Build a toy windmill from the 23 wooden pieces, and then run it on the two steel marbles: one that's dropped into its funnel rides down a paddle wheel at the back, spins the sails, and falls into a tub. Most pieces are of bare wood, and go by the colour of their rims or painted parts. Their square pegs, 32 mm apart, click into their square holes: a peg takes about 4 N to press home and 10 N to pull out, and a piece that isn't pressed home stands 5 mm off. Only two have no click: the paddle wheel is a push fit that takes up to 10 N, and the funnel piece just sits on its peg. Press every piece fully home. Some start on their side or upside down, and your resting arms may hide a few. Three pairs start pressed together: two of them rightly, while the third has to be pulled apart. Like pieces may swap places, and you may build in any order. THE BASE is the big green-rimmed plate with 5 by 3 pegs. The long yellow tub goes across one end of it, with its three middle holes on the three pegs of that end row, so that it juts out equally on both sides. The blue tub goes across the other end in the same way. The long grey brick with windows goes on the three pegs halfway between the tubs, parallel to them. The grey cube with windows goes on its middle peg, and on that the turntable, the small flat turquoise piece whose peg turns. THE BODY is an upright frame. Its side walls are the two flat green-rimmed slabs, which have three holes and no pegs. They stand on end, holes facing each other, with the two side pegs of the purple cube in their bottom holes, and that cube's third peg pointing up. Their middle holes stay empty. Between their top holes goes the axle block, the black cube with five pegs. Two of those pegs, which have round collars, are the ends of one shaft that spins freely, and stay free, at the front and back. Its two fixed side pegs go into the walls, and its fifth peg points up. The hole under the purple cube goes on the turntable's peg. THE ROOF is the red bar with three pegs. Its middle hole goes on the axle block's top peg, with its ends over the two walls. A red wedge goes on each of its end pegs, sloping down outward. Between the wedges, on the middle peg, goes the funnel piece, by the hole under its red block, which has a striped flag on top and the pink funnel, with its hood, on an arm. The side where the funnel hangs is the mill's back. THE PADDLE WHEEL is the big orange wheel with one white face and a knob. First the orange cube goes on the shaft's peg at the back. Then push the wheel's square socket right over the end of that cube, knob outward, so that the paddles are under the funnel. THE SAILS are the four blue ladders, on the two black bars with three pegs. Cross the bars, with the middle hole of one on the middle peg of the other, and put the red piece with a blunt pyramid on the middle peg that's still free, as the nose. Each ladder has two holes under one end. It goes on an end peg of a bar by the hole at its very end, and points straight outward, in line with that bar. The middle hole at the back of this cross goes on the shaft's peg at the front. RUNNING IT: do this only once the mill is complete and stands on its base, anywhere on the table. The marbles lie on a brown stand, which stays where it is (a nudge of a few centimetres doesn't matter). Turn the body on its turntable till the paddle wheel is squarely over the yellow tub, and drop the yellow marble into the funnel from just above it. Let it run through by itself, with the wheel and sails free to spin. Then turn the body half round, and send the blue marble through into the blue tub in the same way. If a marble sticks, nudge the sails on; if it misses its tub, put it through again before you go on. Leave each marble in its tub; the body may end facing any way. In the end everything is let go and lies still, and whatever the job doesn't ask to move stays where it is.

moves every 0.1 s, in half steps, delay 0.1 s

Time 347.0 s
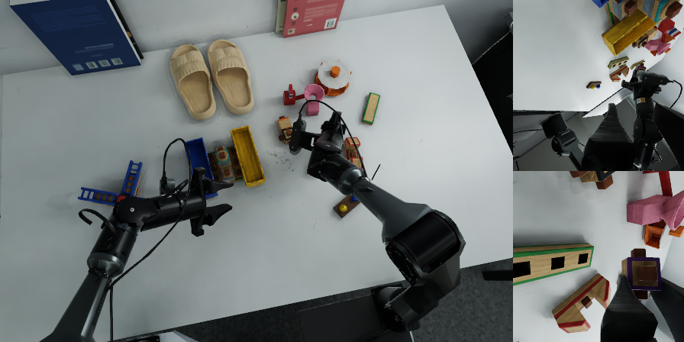C573 R552715340531573561511433574031 L486690294573560532509445583047

R501498490493466458490
R501498490493466458490
R500498489493466458490
R498500490491468456490
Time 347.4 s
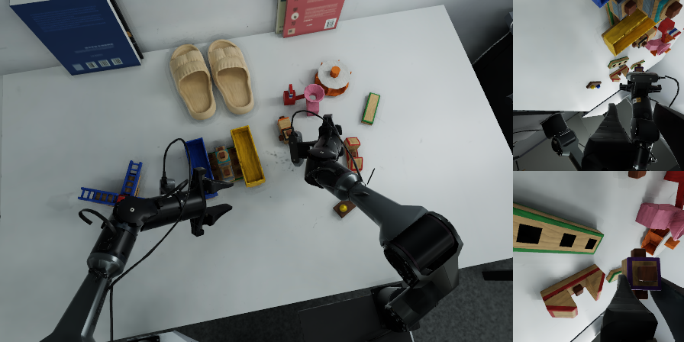C573 R552714339534569564483438576031 L486690294573560532509445583047

R498500490491468456490
R498502490491468456490
R498504490491468456490
R498506490491468456490
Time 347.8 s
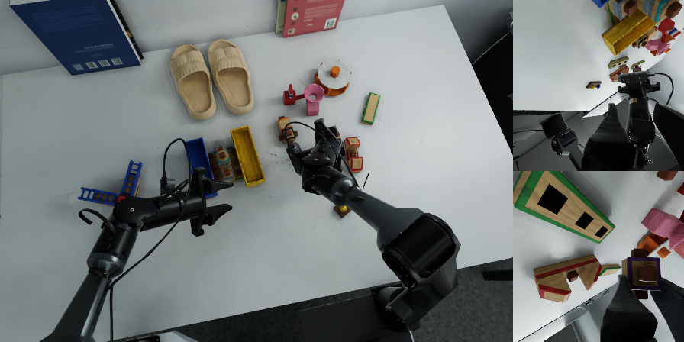C573 R552713338536565567460446574031 L486690294573560532509445583047

R497506492491468454490
R497506492491468454490
R497508492491468454490
R495512490490468452490
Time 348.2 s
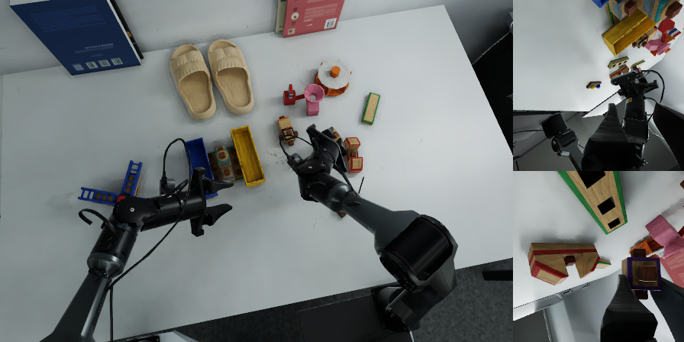C573 R551712337538559571435462566031 L486690294573560532509445583047

R494514492490470452490
R494514492490470452490
R494514492490470452490
R494516492490474461490
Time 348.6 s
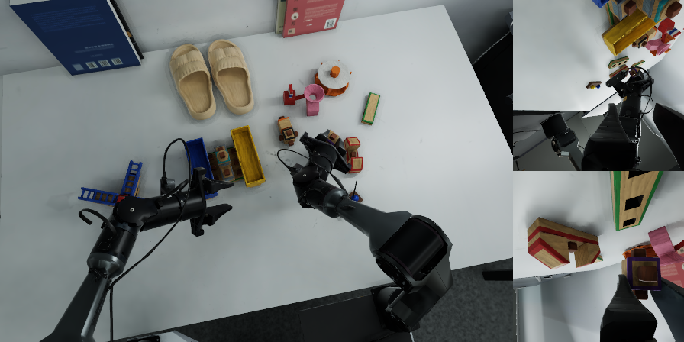C573 R550713336539554575419482555031 L486690294573560532509445583047

R491520492493480469490
R490522493495484473490
R493522493498488479490
R496522496498492485490
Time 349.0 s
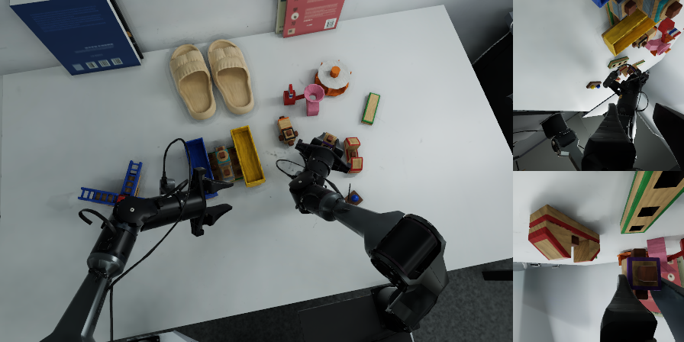C573 R549715335538552577412495547031 L486690294573560532509445583047

R498522496498496490490
R500518497498498493490
R500514497500498494490
R500512497500498494490
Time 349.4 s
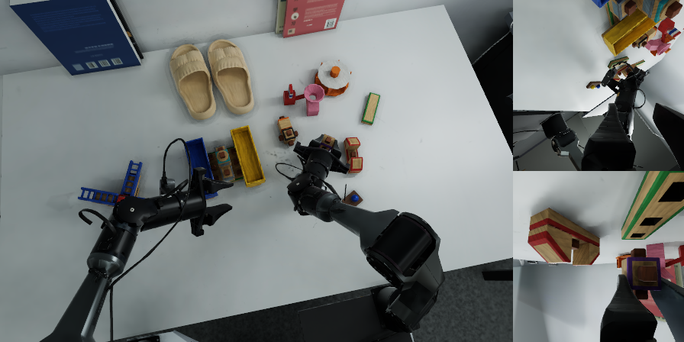C573 R549716335538551577411499545031 L486690294573560532509445583047

R500510497
R500510497
R500510497
R500508497
R501504499
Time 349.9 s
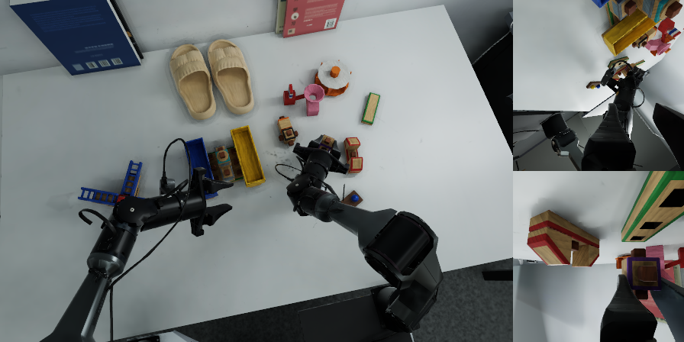C573 R548717335538551577410500544031 L486690294573560532509445583047

R501502499
hold
hold
hold
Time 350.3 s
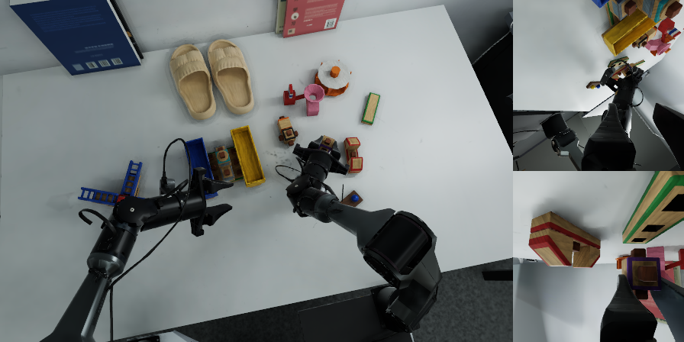C573 R549717335539550577410501544031 L486690294573560532509445583047

hold
R500504497
R500506497
R499508499
R499508499
R499506499
R500506500
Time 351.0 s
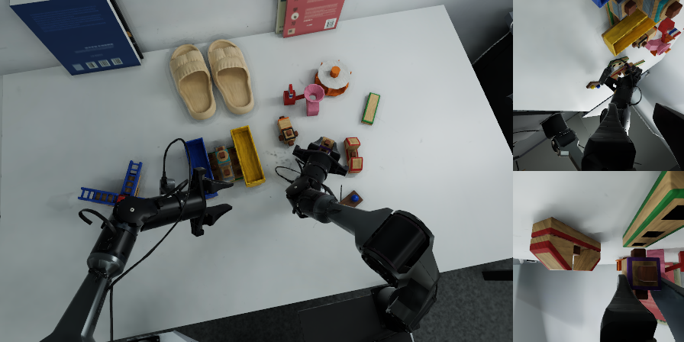C573 R548719334539550577410501544031 L486690294573560532509445583047

hold
hold
hold
hold
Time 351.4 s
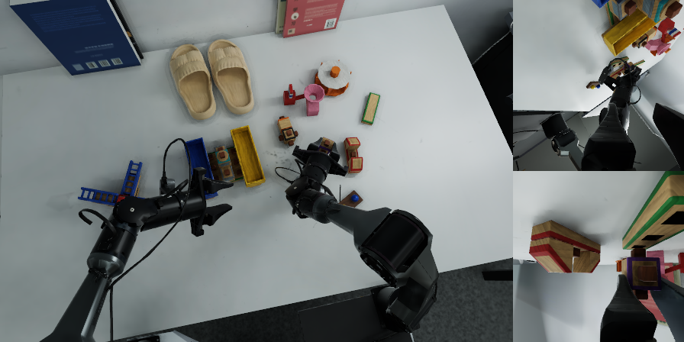C573 R548719334539550577410501544031 L486690294573560532509445583047

R500502500
R499506501
R499508501
R499508501
R497508500
R499508499
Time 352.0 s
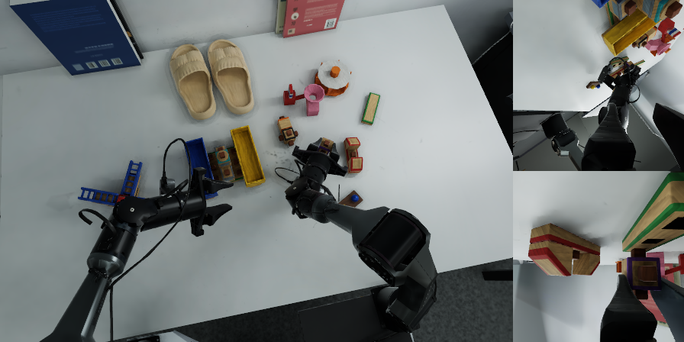C573 R548720334539550577410501544031 L486690294573560532509445583047

R500514503
R503518506
R501528499493500502490
R498532493492500503490
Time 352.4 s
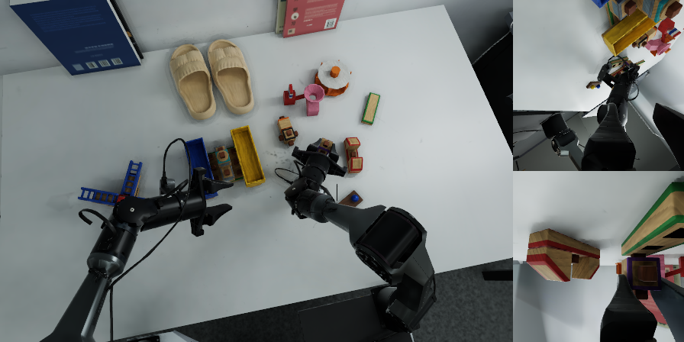C573 R548722335539550578410501544031 L486690294573560532509445583047

R500540489489500503490
R501536490489500503490
R500534492489500503490
R500532492489500503490
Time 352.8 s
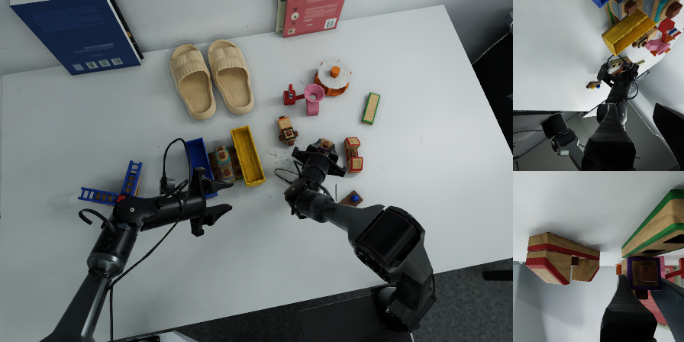C573 R548723335539550578410501544031 L486690294573560532509445583047

R500532492489500503490
R500512497494500503490
R499492504501500501490
R499492504
R499494504
R499494504
R499494504
R499494504
R499494504
R500494503
R499494504
R500494503
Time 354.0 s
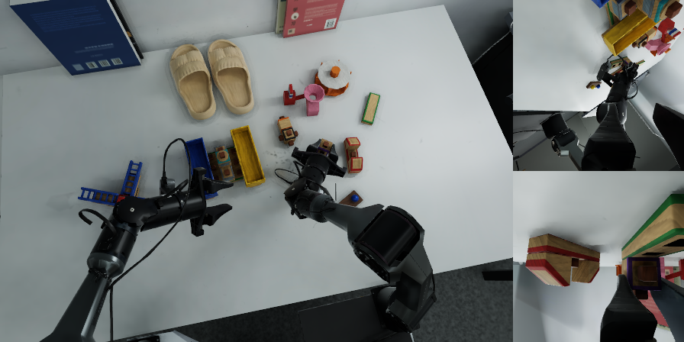C573 R548723335539550577410502544031 L486690294573560532509445583047

R500496503
R500496503
R499496501
hold
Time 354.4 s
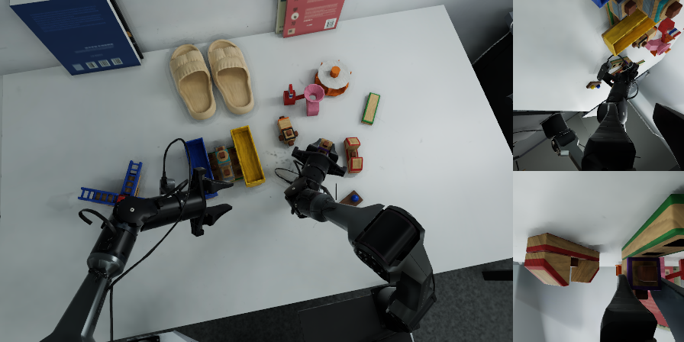C573 R548723335539550577410501544031 L486690294573560532509445583047

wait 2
R500498500
R501500501
R501500501500500500517
R501500501500500500517
R500500500500500500511
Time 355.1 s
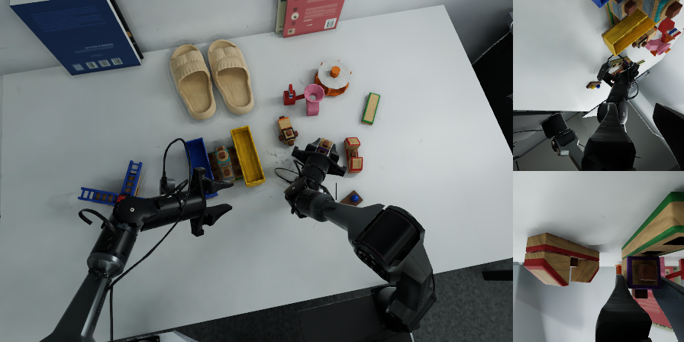C573 R548723335539550577410501544036 L486690294573560532509445583047

hold
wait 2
R486466474
R474430449
R479440453
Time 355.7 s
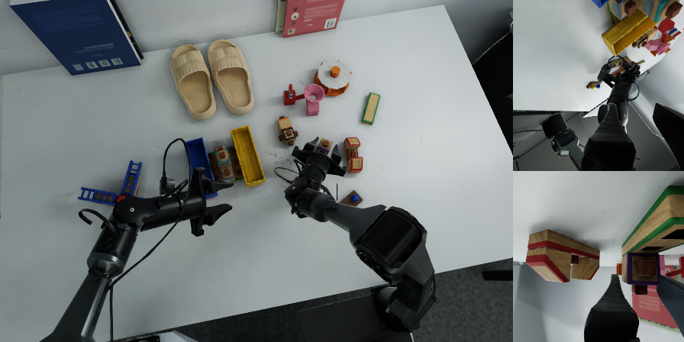C573 R547720334539550577410501544047 L486690294573560532509445583047

R490468469
R502494486
R507500493
R504500493
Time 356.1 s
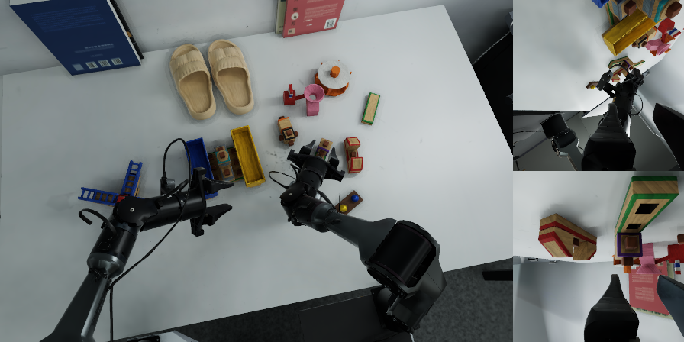C573 R544714330538550578410500544047 L486690294573560532509445583047

R504500493
R504500496
R504500496
hold
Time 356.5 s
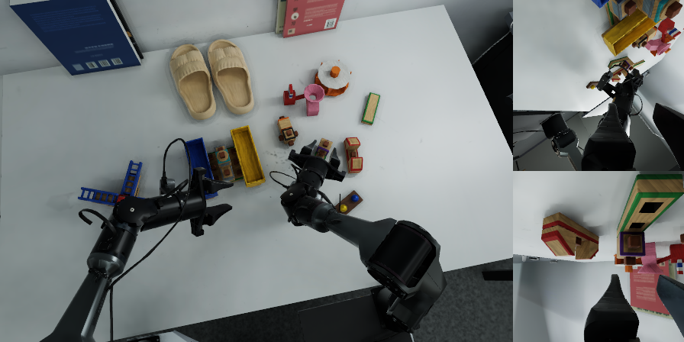C573 R545714329539550577410501545047 L486690294573560532509445583047

hold
hold
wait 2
R500494506502508513500
R502488510507518525500
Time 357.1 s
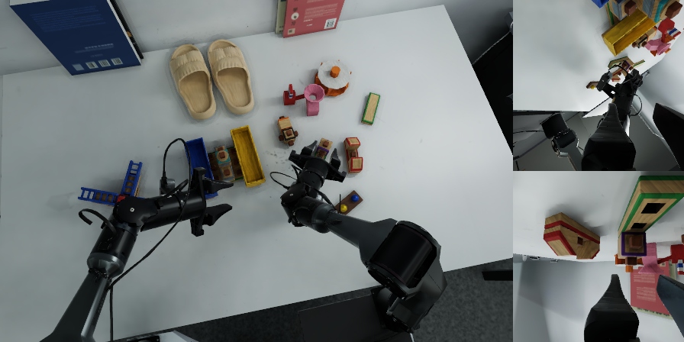C573 R545714329539550577411501545047 L486690294573560532509445583047

R499484513508526535500
R498480517510530542500
R498482517510532542506
R498484517510532542506
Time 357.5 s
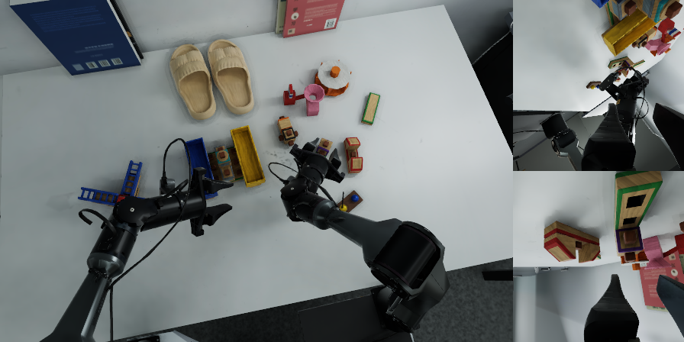C573 R545712329541553574416489554047 L486690294573560532509445583047

R495486517509530544505
R494486519510532545500
R491488519510532545500
R488492519509530544500
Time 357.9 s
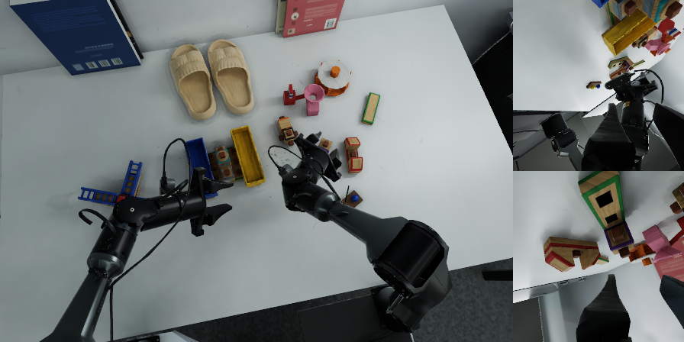C573 R546710331542558569431471567054 L486690294573560532509445583047

R486494517509530544505
R485494519507530545505
R484496518507532545500
R482496519507532545500
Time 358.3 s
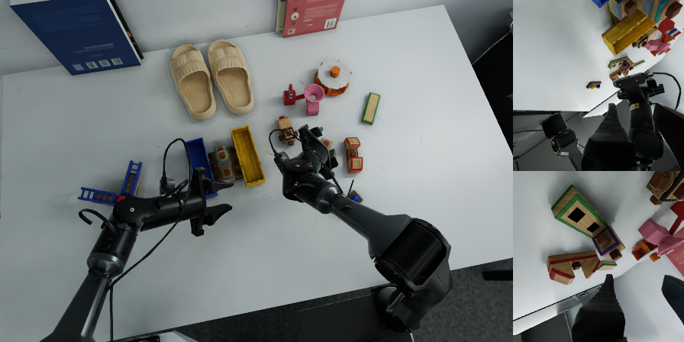C573 R544709332541566563455454577058 L486690294573560532509445583047

R481498520506532544500
R481502520506532544500
R478506521504532542506
R478508521504532542506
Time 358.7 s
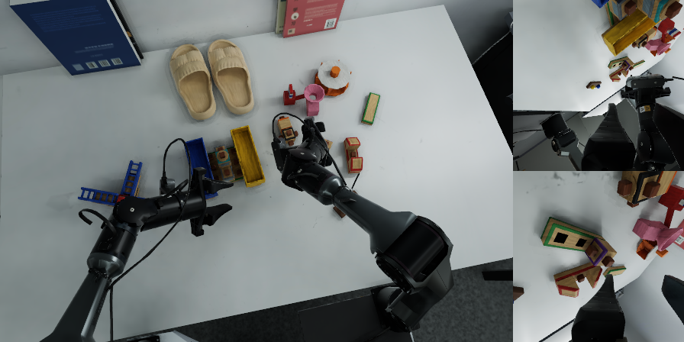C573 R542708333537572558480445581060 L486690294573560532509445583047

R477510522504532542505
R477510522504534542500
R475510521503534541500
R474510522503534541500
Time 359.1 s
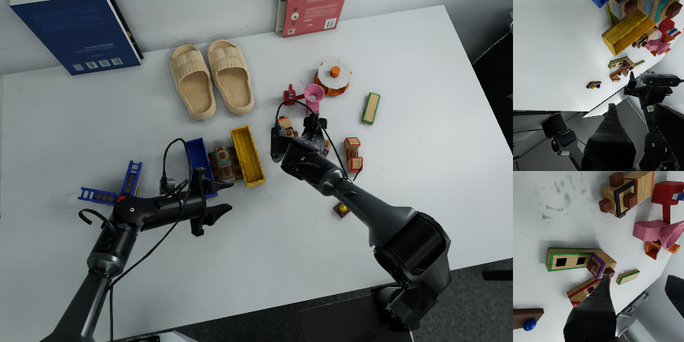C573 R540709335533579552507443582066 L486690294573560532509445583047

R474510522503534541505
R474510522503534541505
R473510524503534541505
R471510525500534541500
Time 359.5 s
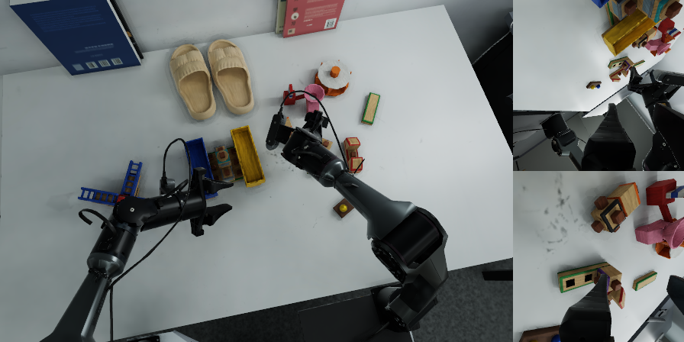C573 R536711336527585546533448579071 L486690294573560532509445583047

R471512525500536541500
R473512524500536541500
R473514524499536540500
R471514525499536540500
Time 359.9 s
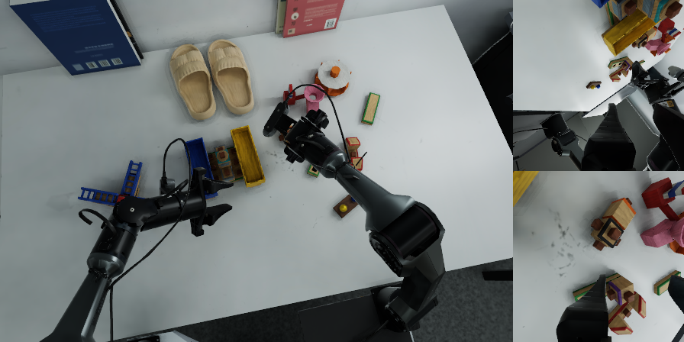C573 R533713337518590539557458571073 L486690294573560532509445583047

R471514525497538538500
R471512525497538538500
R474514525496538537500
R474514525496538537500
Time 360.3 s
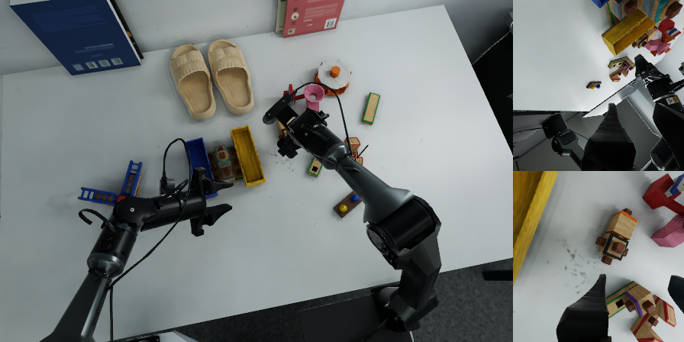C573 R529715338509594532576473559073 L486690294573560532509445583047

R477514525496536534500
R477512525497534530500
R481508523498528526500
R481508523498528526500
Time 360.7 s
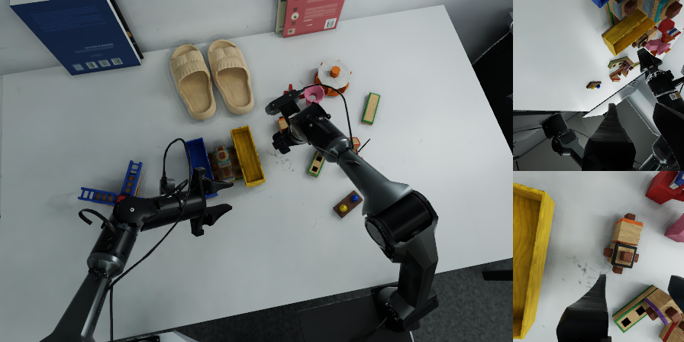C573 R526718339501596527588486546073 L486690294573560532509445583047

R482508525498528526500
R482508525497528524500
R487506523501520517500
R492502523503512511500
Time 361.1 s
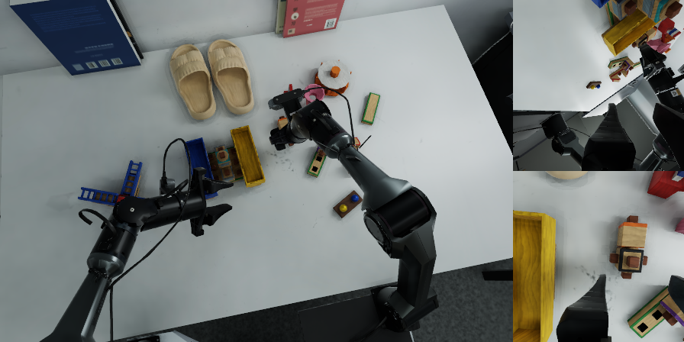C573 R524720339494597522595499532073 L486690294573560532509445583047

R495498523504508507500
R496498521506506505500
R496498521506506505500
R498498520506504505500
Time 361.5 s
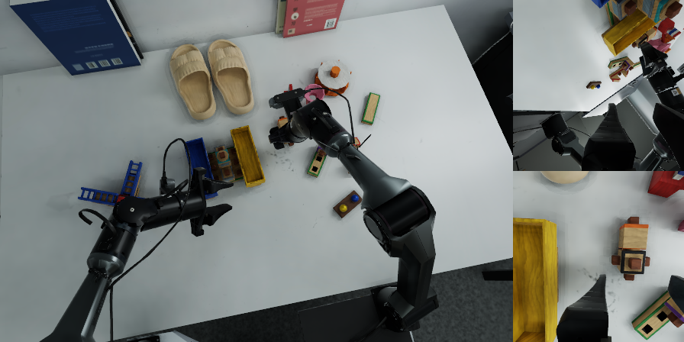C573 R523720340493597522595501530073 L486690294573560532509445583047

R498498517504504504500
R498498511
R497498506
hold
